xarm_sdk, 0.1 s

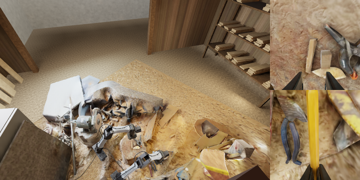R 456 -316 -57, -1 1 -100, 96 -27 -1, 7. L 364 36 113, 0 1 -100, 89 -46 0, 27. Camera -72 -522 1662, 45 53 -72, 76 -65 0
right.set_servo_cartesian([456.2, -315.7, -57.3, -179.4, -0.4, 74.4])
right.set_gripper_position(64)
left.set_servo_cartesian([363.7, 36.4, 113.1, -179.7, -0.3, 62.5])
left.set_gripper_position(238)

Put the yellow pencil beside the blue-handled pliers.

right.set_servo_cartesian([455.4, -315.5, -82.2, -179.7, 0.1, 74.5])
right.set_gripper_position(22)
left.set_servo_cartesian([358.8, 36.3, 83.6, -179.4, -0.8, 56.2])
left.set_gripper_position(240)
